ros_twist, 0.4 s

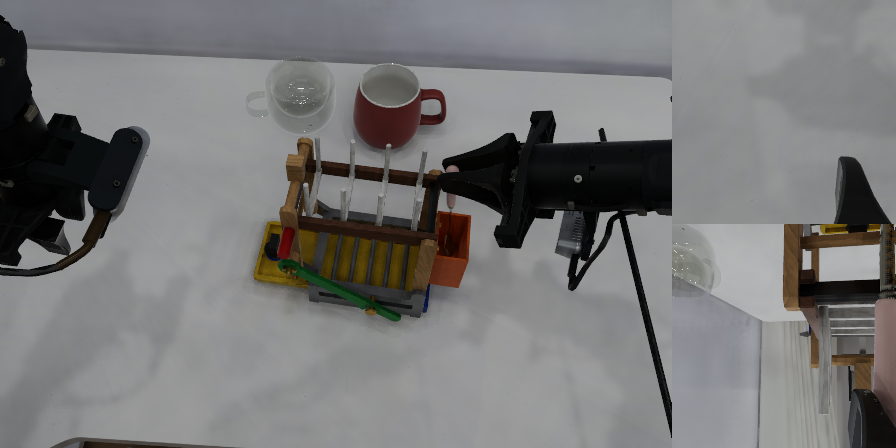R 378 -111 204, 30 84 -46, -95 32 -3, 12. L 310 254 188, 0 5 -100, -100 9 0, 29. Camera 8 -16 694, 54 3 -84, 5 -100 0

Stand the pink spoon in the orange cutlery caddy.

right_twist: {linear: {x: 0.001, y: 0.000, z: -0.018}, angular: {x: 0.00, y: 0.00, z: 0.00}}
right_gripper: {position: 0.000}
left_twist: {linear: {x: 0.000, y: 0.000, z: 0.000}, angular: {x: 0.00, y: 0.00, z: 0.00}}
left_gripper: {position: 0.030}
